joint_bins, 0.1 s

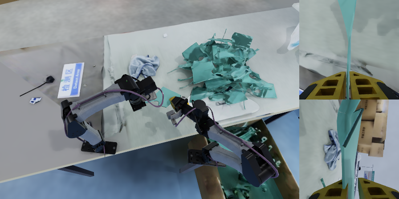R joints 35 58 20 25 -15 -98, 253 -79 200, 62 76 -22, 7 22 97, 10. L joints -55 86 88 -81 -15 8, 201 102 236, 32 0 -95, -83 -48 -28, 4. Camera -191 12 961, 50 3 -87, 9 -100 1

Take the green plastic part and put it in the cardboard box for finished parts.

128 128 128 129 126 129 0 128 127 129 128 127 129 0
